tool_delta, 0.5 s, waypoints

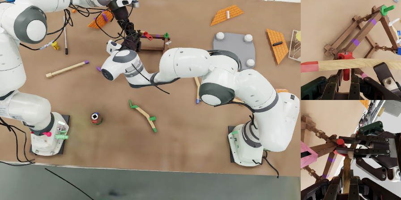R -45 995 756, 37 32 87, -40 -79 46, 17. L -93 1040 777, 34 86 -37, 59 -50 -63, 22. Camera 1205, 2 94 35, 100 -2 0

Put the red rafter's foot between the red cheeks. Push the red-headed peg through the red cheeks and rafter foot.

R499494500494500509484 L499500488501500500501
